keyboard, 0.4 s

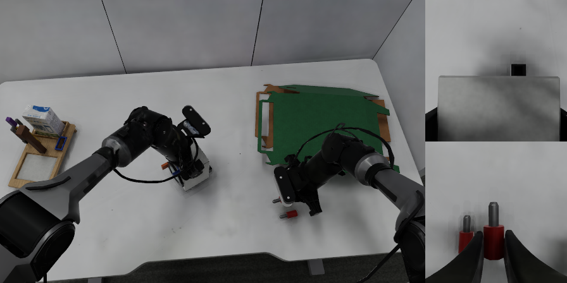R 177 778 245, -32 94 -11, -30 0 95, 16. L -63 745 331, 25 96 13, 56 -3 -83, 84. Camera 845, 0 89 45, 100 0 0

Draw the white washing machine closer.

R> x16 L> d33 f4 s65 i1 e3 l1 x41
